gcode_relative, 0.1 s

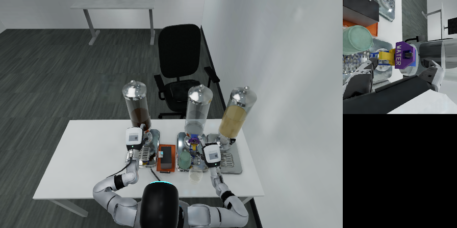R 379 -174 244, 73 46 -51, 57 1 82, 88, tips 12 83 174, 11 192 177, -1 112 104, -22 117 102, -41 127 102. L 419 133 296, 66 -36 -66, 74 15 66, 61, tips 13 97 166, 19 179 178, 17 112 102, 38 117 97, 57 126 94. Camera -128 -36 1108, 65 2 -76, 4 -100 0

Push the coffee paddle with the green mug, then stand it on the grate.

T1 G91 G1 X-5.7 Y10.2 Z-8.7 A-3.5 B1.1 C0.1 S95.9
T2 G91 G1 X0.0 Y0.0 Z0.0 A0.0 B0.0 C0.0 S66.1
